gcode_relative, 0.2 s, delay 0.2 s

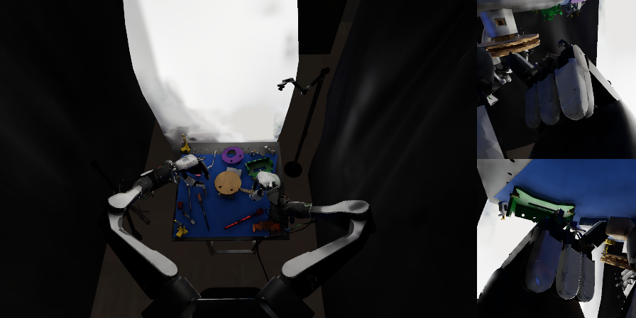R 413 -90 45, 14 85 -50, -97 23 11, 17, tips 47 96 65, 49 52 70, 27 75 4, 40 74 -11, 54 71 -26. L 450 118 78, -56 -79 -24, 73 -61 30, 19, tips 31 -97 70, 28 -54 73, 13 -73 13, 26 -76 -3, 41 -77 -15. Camera -139 -24 1206, 53 0 -85, 0 -100 0

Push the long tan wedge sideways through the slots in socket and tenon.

T1 G91 G1 X1.3 Y5.9 Z-0.3 A0.0 B0.0 C0.0 S0.0
T2 G91 G1 X0.0 Y0.0 Z0.0 A0.0 B0.0 C0.0 S23.2
